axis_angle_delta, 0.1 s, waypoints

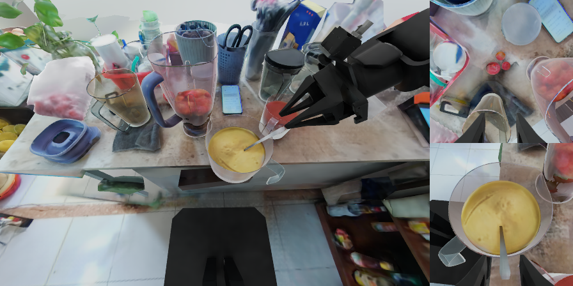R 391 -120 175, -7 70 -71, 100 10 -1, 28. L 633 162 322, 13 -12 -98, -67 -74 0, 27. Base. Camera 217 25 381, 50 0 -86, -1 -100 0

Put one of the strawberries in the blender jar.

right position: 0.0 0.0 0.0; rotation: -0.06 -0.81 -0.59 0.5; gripper: 3.0
left position: 0.0 -0.2 0.0; rotation: 0.02 -0.29 -0.96 2.0; gripper: 5.6
base: 0.0 0.0 0.0
